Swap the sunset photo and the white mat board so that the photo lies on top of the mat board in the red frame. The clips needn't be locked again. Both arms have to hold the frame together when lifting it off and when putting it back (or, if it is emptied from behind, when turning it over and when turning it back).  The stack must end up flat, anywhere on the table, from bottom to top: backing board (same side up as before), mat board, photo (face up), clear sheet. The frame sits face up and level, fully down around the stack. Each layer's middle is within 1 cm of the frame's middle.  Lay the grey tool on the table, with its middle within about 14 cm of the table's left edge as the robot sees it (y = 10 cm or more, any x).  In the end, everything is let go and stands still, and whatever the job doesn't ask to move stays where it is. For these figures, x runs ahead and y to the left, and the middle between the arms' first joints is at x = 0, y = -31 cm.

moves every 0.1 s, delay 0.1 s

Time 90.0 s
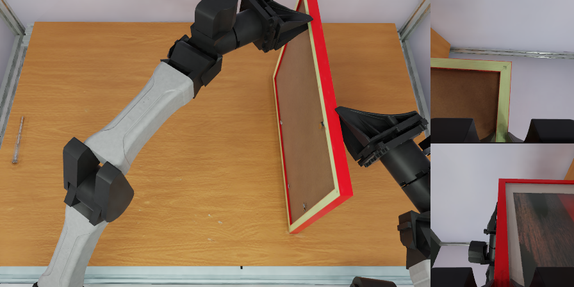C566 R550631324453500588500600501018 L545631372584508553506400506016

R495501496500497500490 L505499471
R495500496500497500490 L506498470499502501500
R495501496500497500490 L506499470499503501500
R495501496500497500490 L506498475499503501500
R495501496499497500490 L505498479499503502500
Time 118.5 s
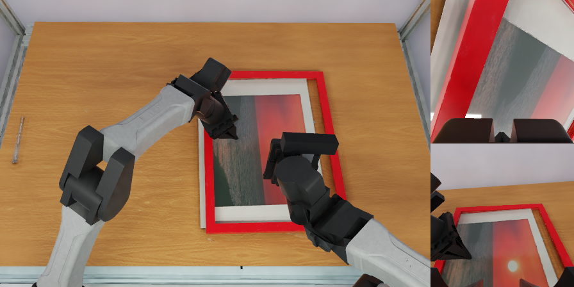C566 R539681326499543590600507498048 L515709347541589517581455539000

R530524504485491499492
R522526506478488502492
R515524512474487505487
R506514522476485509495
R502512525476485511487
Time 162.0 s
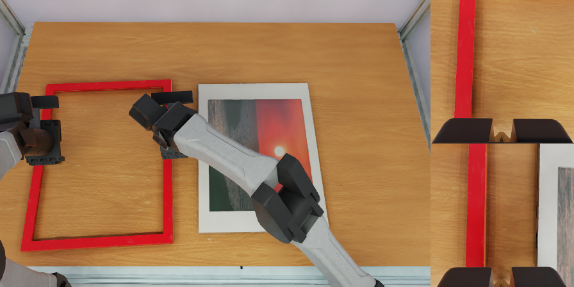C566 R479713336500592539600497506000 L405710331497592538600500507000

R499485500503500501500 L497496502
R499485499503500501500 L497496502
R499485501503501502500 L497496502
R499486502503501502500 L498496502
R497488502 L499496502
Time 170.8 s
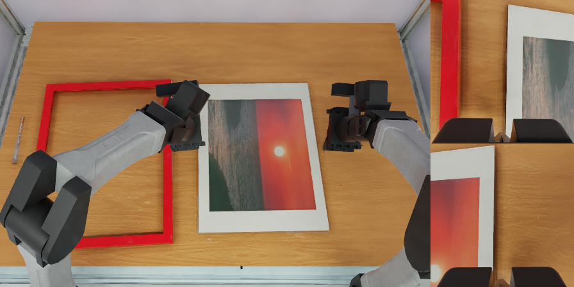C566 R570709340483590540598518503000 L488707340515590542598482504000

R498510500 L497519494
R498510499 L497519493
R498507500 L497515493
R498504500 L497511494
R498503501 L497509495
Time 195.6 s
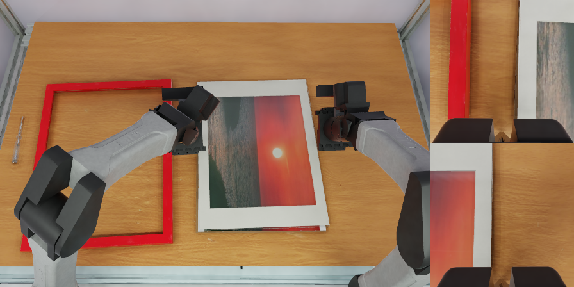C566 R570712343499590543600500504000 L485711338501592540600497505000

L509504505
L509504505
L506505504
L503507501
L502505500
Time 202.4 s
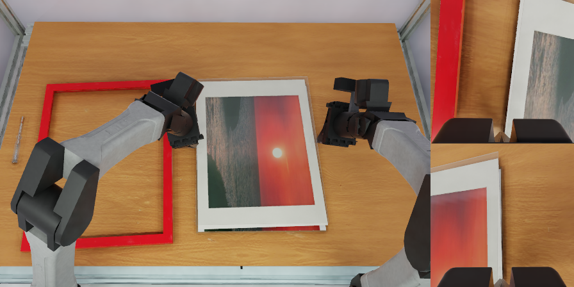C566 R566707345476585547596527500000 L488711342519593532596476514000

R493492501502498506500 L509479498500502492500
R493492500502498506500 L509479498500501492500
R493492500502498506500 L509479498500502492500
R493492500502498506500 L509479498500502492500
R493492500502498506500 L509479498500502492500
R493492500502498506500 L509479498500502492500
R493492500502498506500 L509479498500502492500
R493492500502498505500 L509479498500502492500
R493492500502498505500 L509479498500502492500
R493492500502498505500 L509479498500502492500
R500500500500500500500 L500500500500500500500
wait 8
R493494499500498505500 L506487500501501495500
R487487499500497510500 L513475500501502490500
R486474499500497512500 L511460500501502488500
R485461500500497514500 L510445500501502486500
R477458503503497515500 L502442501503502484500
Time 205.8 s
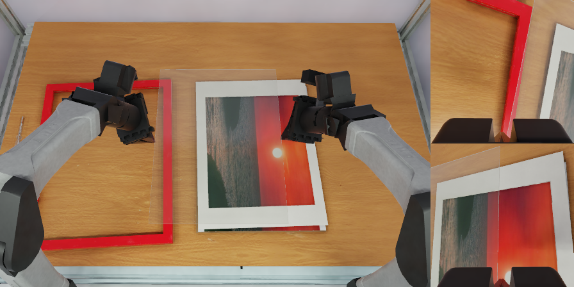C566 R540698342465583544592538502000 L462699341526591533592467519000

R451487498503500505500 L476486488501507492500
R454487501503500505500 L479486489501506492500
R452487502503499506500 L477487488501506492500
R450488505503500506500 L476488485501507492500
R453487507503500505500 L479489484500507492500
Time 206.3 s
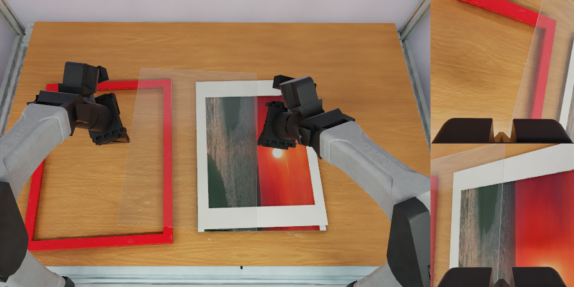C566 R525698339465583543592538502000 L447699340526590534592466519000

R451486507504500505500 L477490484500507492500
R450485508504500506500 L476491484500507492500
R453485507504500506500 L480491483500506492500
R451484507504501506500 L478492483500506492500
R450484508505501505500 L477492483500506492500
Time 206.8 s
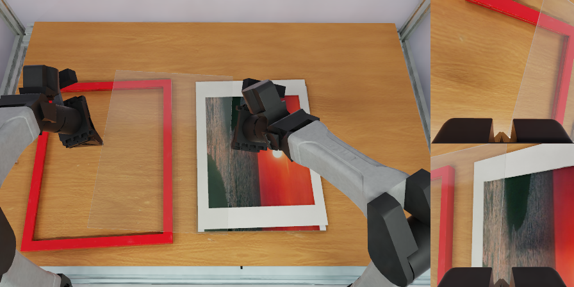C566 R509699337464583542592539503000 L431699338526590535592466520000

R453483509505501505500 L480492484500506491500
R451483508505501505500 L479492485500506492500
R450483508505501505500 L478492486500507492500
R453483509505501505500 L480492489501506492500
R452486508505501506500 L480495493502506492500
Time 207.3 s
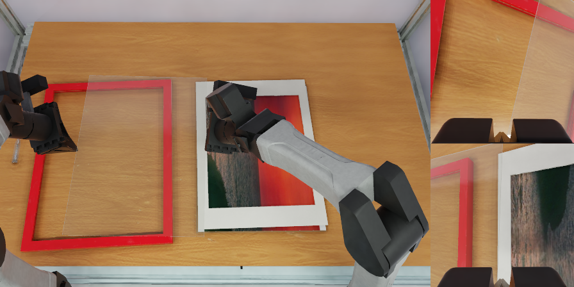C566 R494700336464583542592538504000 L416699334526590534592466520000

R454488508505501506500 L482501493501506491500
R458489508505501506500 L487503493500505491500
R466494507505501506500 L494508493499505491500
R473496509505501506500 L501509494499505491500
R476496511505501506500 L504511495499504491500
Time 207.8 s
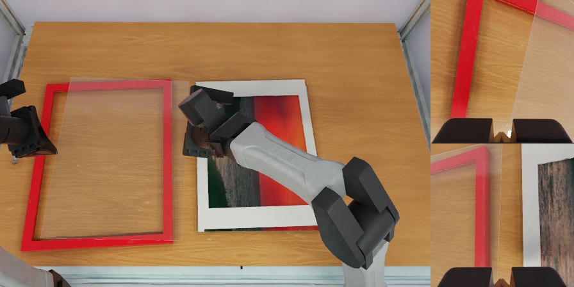C566 R483703334464584541592538504000 L405701333527590535592465518000

R478492511505501506500 L507507494499503491500
R480491511506501506500 L509508494499503492500
R481489512507501506500 L510509492498503492500
R483490512506500506500 L512511490497502491500
R487492510505500504500 L512511487495502491500
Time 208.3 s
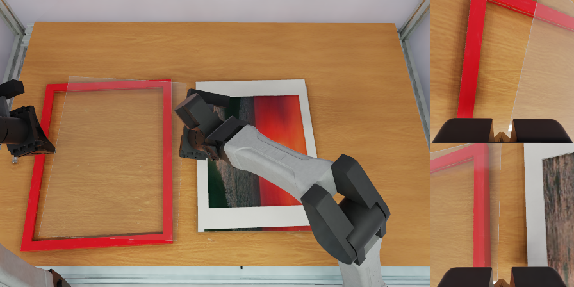C566 R481707335464583542592539503000 L403703335527589537592465516000

R491493509505501503500 L511510486495502492500
R493493510505501502500 L509509486496501493500
R493493510505501502500 L509508486496501493500
R493493510505501502500 L509507486495501493500
R493492510505501502500 L509506486495501493500
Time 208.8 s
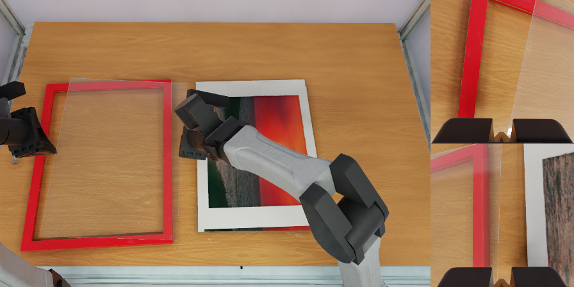C566 R481707335464583542592538503000 L403704335527589537592465516000

R493493510505501502500 L509506486495501493500
R493493510505501502500 L509506486495501493500
R493493509504501502500 L509506486495501493500
R494493506503500502500 L509506488496501494500
R494493505503500502500 L508506488496501494500
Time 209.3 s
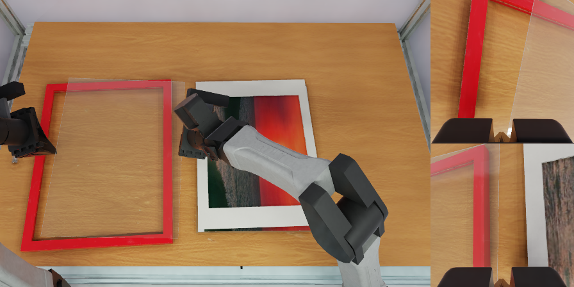C566 R481707336465583544592538502000 L403705335528589537592464516000

R494492504502500502500 L507504491497501495500
R494492504502500502500 L507503493497501495500
R494492504502499503500 L507503493497501496500
R494492504502499503500 L507502493498501496500
R494492503502499503500 L507501494498501496500
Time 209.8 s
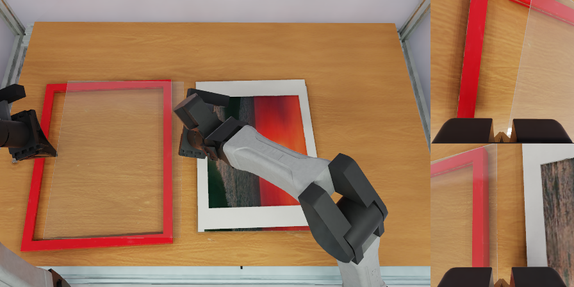C566 R481707337465582545592538502000 L403705334529589536592464516000

R494492503502499503500 L507502493498501496500
R494492503 L507501494498501496500
R494493503 L507501494498501496500
R494493502 L507501494498501496500
R494493502 L508501494498501496500
R494493502 L508501494498501496500
R494493502 L508501494498501496500
R494493502 L508501494498501496500
R494493502 L507501494498501496500
R494493502 L508501494498501496500
R494493502 L508501494498501496500
R495497502501499501500 L508507492496501495500
R495501501500499501500 L509512491494501494500
R495504501499499500500 L509516490493501493500
R496505501 L509515490493500493500
R495500502 L509509492495500494500
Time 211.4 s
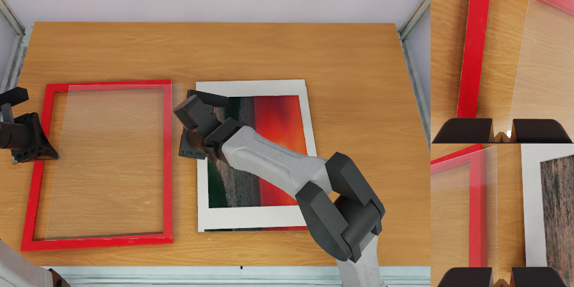C566 R481710337466583544593537502000 L404709333531590532591463517000

R494496502 L508504493497500495500
R501496502501499498500 L500502493497500499500
R507496503501499496500 L494502492497500502500
R510496504502499494500 L490502492497500504500
R513495506503499491500 L486501493497500508500
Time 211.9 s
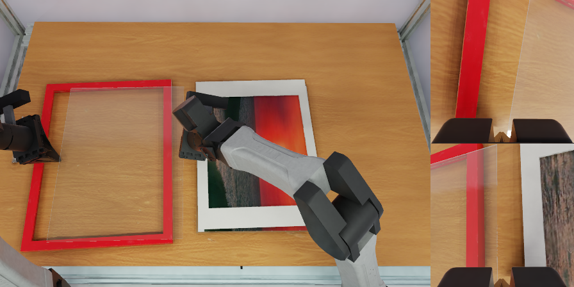C566 R481710336467584543593536502000 L404710332532590530591462518000

R516494508503500489500 L483500493497500511500
R516494511504501490500 L482500494497500512500
R516496514505502492500 L482499494497500511500
R517499514504502492500 L483498494497500510500
R514500513504502493500 L486497495498500510500
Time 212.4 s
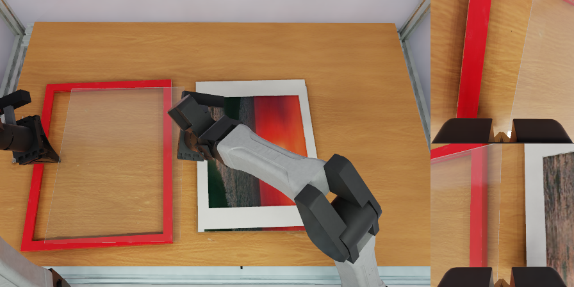C566 R481708334470586541595531504000 L404710332531591529591463518000

R510501513504502493500 L489497497499500510500
R508502512504502493500 L492497497499500510500
R509503511503502494500 L492496496499500509500
R509501510503502495500 L492495497499499508500
R508499509503501496500 L492494498500499507500
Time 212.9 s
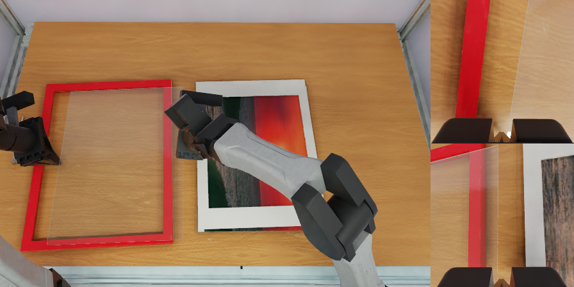C566 R481708335473586542596529504000 L404711330528592527592466518000

R508498509503501496500 L491494499500499506500
R508499509503501496500 L491493499501499506500
R508499509503501496500 L491493499501499506500
R508500508502501497500 L492494499501499506500
R509502506502501497500 L493495499500499505500
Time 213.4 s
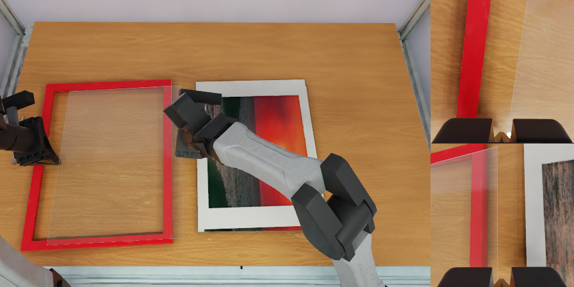C566 R481707336473586544596528504000 L404710331527593527593468518000

R509503505501501497500 L493499498499499504500
R509503504501501497500 L494501498499499503500
R508503504501502497500 L494501498
R507503503 L494501498
R507503503 L495501498
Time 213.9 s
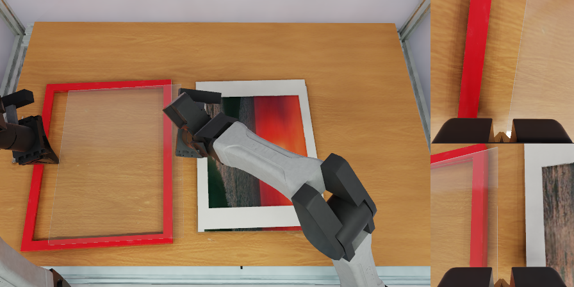C566 R481707337474586544596527505000 L403710331524593527594470518000

R506503502 L496500499
R505503502 L496501499
R505503501 L496501499
R504503500 L497501499
R503502500 L498501499
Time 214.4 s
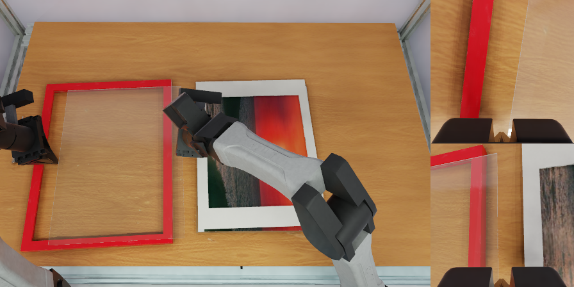C566 R482707337475585545596526504000 L403709330523593527594471519000

R502502499
R502502499
R502502499
R501502499
R501502499
R501502499
R501502499
R501502499
R501502499
R501502499
R501502499
R503491499 L499489500
R504481499 L498479500
R502465502 L495465504
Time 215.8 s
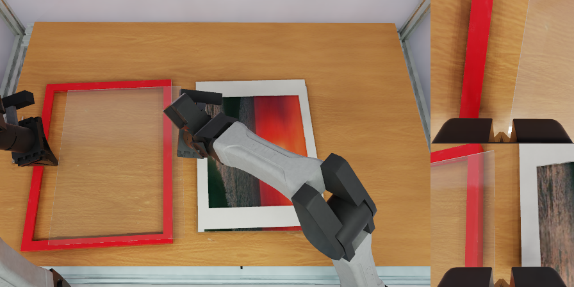C566 R483708336477587543597524504000 L403709328524594524594471519000

R497447508503500504500 L490453513506500502500
R505441515506500506500 L500451518507500504514
R516443517507500506500 L512456517507501505507
R522450513506499505500 L517466514504500504505
R526459511505498504500 L529478513503500504500
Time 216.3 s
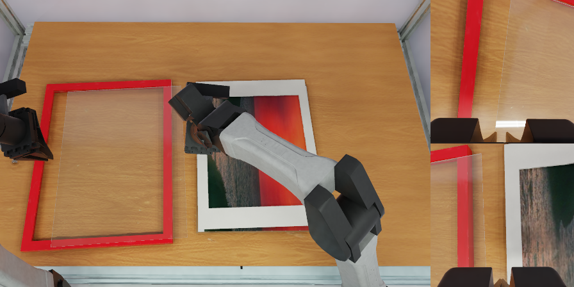C566 R490701336482589541598519501000 L405696328523594524595472517006

R531470505504497503500 L534486514503499504509
R537480502502497501500 L539491513502498505508
R527482501502497502500 L529494509501497503505
R525480503503497502500 L529498506500496503506
R527478503504497502500 L532500506500497504505
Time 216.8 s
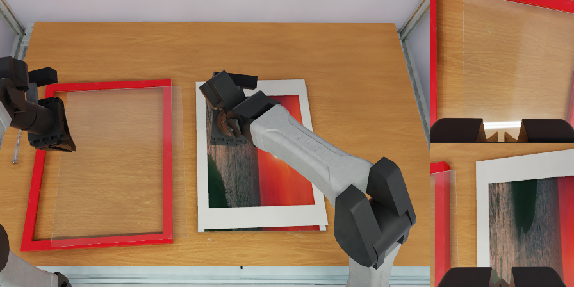C566 R504697338485590541599516500000 L420691331520595524596477512009

R534478504504497502500 L539499507500497505500
R525478505504497503500 L531498506500497503500
R525479506505497503500 L530498506500496503505
R527481504504496502500 L533498509501496504505
R534481503504496501500 L540497511501497504500
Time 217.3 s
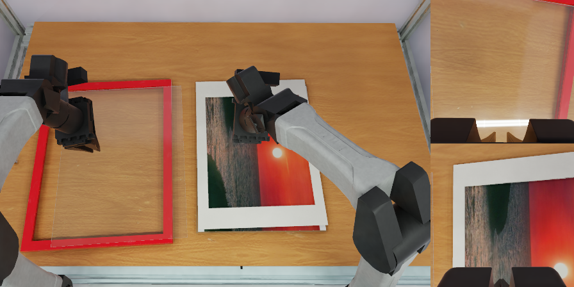C566 R517696339487591540599514501000 L433692331515596521598482510016

R526481504504497502500 L532497512502497503500
R526481504504497502500 L531497515502496503506
R528482503504496502500 L534500515501496504506
R535483503504496501500 L541501516500497504500
R526482504504497501500 L533502512499497503500
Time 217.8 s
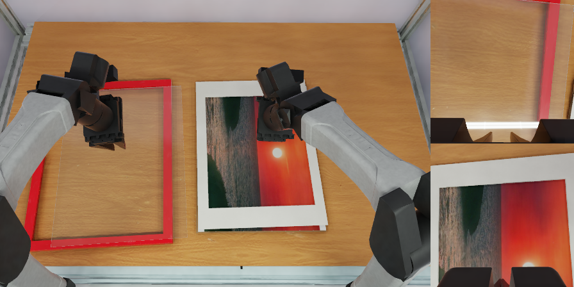C566 R531696340490591539599511500000 L448691332511597523599487508024

R525482504504496501500 L532502512499497503505
R528483503504496501500 L535502512500497504505
R535484502504496500500 L544502514500498504500
R527484502504497500500 L535503511500498503500
R526484501504496500500 L534503512500497503506
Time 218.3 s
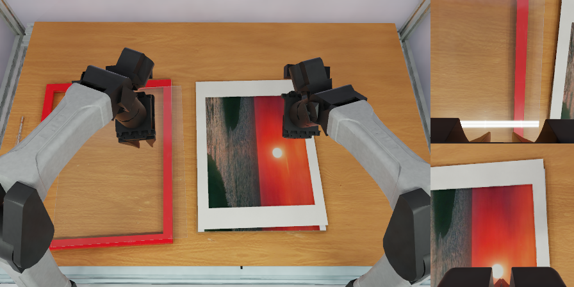C566 R546695342493592539600508500000 L462691334507598521600492505028

R528485501503496500500 L536503512500497503506
R536485502503496500500 L544503514501497504500
R527485503504497500500 L537504510500498503500
R527484502504496500500 L536507510500498503506
R529484502504496500500 L538508512500497503506
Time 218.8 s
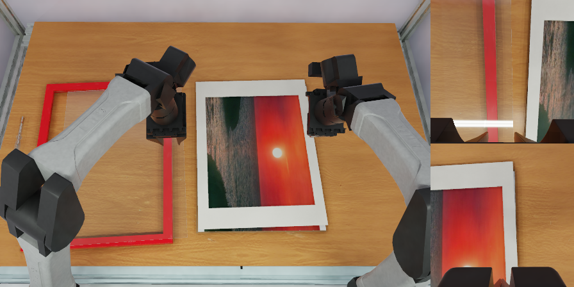C566 R559695343495592538600505500000 L476691335502598520600497503035

R535484503504496499500 L544510515501498504500
R527484503505496499500 L536510510501498503500
R526485504505496499500 L527523510497498501500
R528486504505496499500 L519533511493497500500
R532486505505496499500 L518540512491497500500
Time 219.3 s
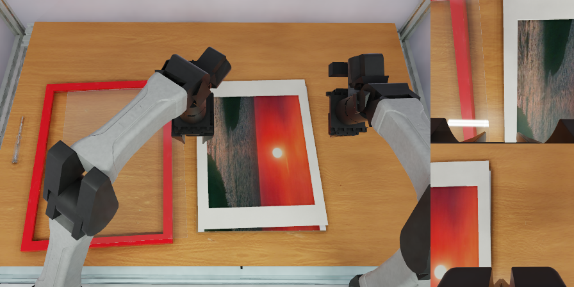C566 R572695343498593537600502501000 L489693338498598519600501501040

R527487505505496499500 L515537508490497499500
R516494505505496500500 L512523505494497498500
R507500505505496500500 L510511505497497497500
R504504505504497501500 L509504505499497496500
R503506502502497501500 L508505505499497497500
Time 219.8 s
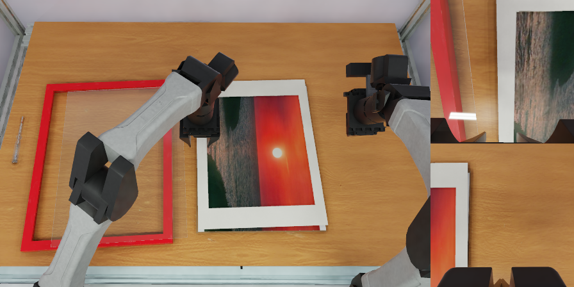C566 R581696344499592539600500502000 L491702339495599511600505502040

R504505503503498501500 L507508503498498497500
R503506503 L506508503498498497500
R502507501 L505507502498498498500
R502507502 L503505502
R502507502 L501502503
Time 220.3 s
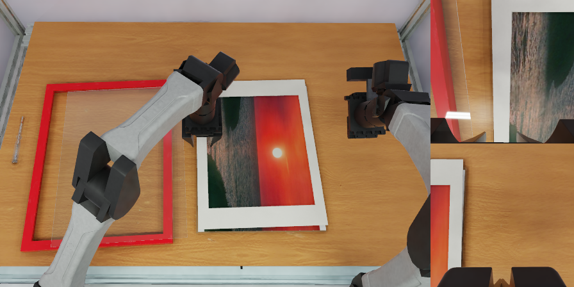C566 R583699344500592540600499503000 L493704339497599510600502503040

R502505502
R500502502 L499499502
R499500503
R499499503
R499499503
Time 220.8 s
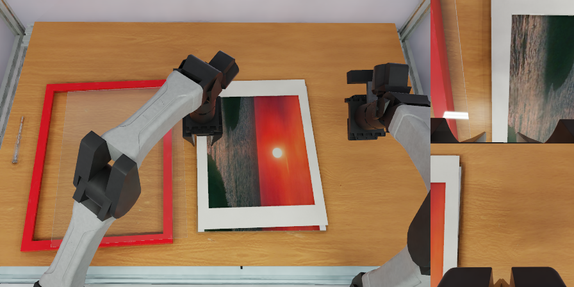C566 R584701344500592540600499503000 L493704340498599510600502504040

R499499503
R499499502
hold
hold
hold
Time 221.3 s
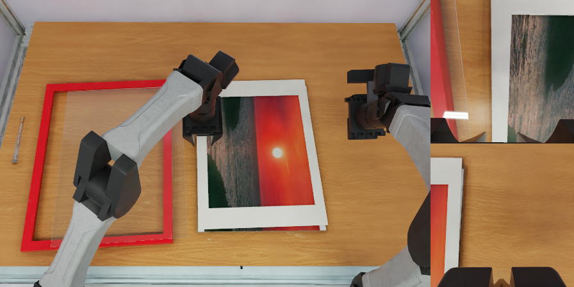C566 R584701344498591541600500504000 L493704340498599510600502504040

L499507500
L499512500
L498513499
L495515495498500502495
L496514496499500501495
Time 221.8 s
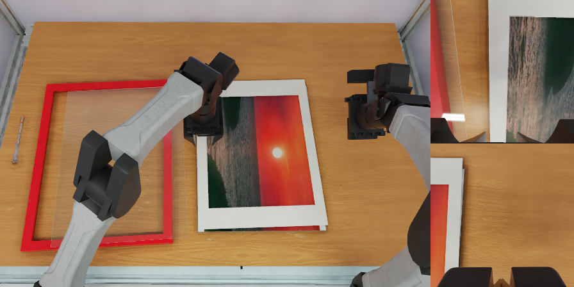C566 R584701344498591541600501504000 L494706341499599511600501504039

L496514497
L495512496
L496510496
L496509497
L496507497
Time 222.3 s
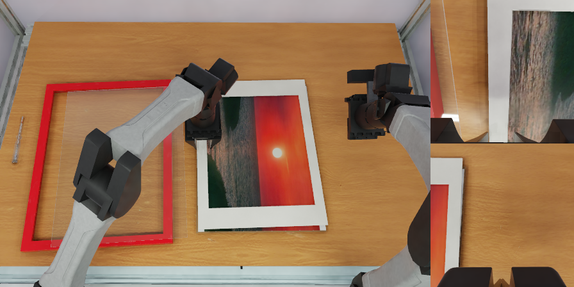C566 R584701344498591541600501504000 L493711341498599511600501504035

L496504496
L497503497
L497502497
L497502497
L497502497
L497502497
